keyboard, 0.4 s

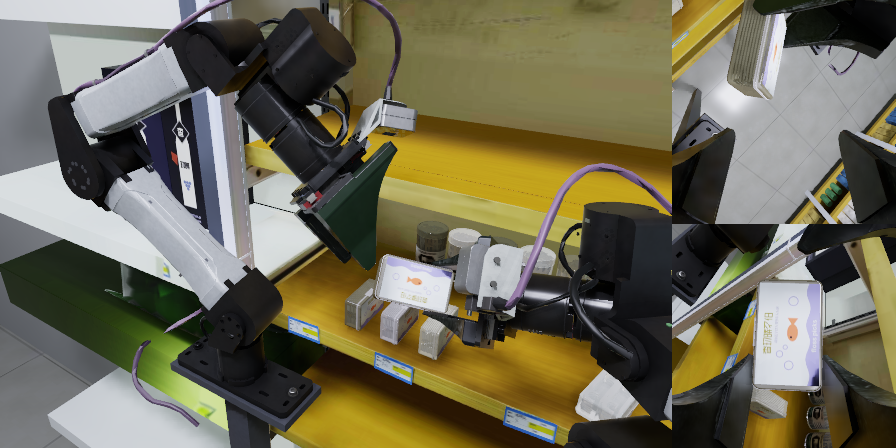R 115 308 480, -87 12 47, 20 -80 56, 52. L 21 254 473, 67 73 -16, 23 -41 -88, 87. Camera 499, 0 43 90, 100 0 0

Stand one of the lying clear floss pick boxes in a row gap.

R> a6 s8 i4 q5 x11
